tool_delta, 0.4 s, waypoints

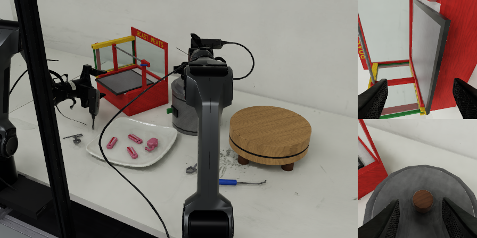R 58 524 1196, 0 57 82, 100 0 0, 47. L -264 607 1305, 59 20 78, -13 98 -16, 75. Camera 711, 0 50 87, 100 0 0

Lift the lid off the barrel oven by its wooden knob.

R499504518500499499483 L497504488502499466484
